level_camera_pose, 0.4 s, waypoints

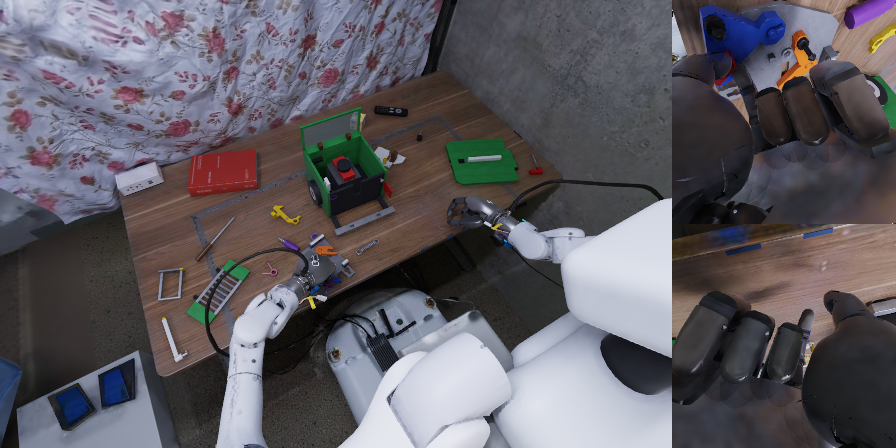R 365 915 566, -50 86 8, -21 -3 -98, 17, tips -59 -148 230, -59 -174 228, -25 -142 141, -5 -144 132, 11 -151 128. L -27 930 350, 2 100 9, 15 -9 98, 2, tips -63 158 210, -65 171 215, -35 149 126, -22 154 116, -3 163 109. Camera 963, 0 86 51, 100 0 0
R591729391450586508479497402017t500500500i500500500m500500500r500500500l500500500 L493732338502600509515491598002t500500500i500500500m500500500r500500500l500500500

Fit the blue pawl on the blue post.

R591729391450586508479497402019t500499500 L495733340501600509488491599000
